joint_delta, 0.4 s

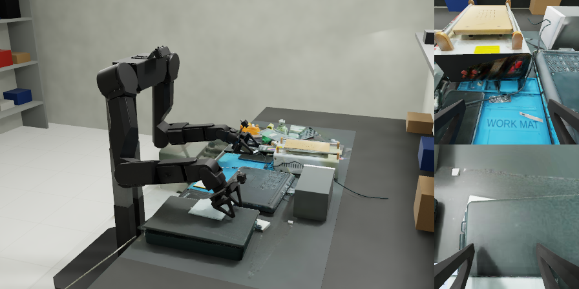R joints -22 22 0 -81 -23 2 67, 533 -351 85, 59 1 -81, -3 -100 -4, 75. L joints -5 -4 2 105 5 0 -33, 439 227 93, 92 -1 -39, 0 -100 2, 99. Camera 939 -1669 826, -32 88 -34, 94 34 0

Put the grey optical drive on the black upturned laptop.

R601521473397471508517499
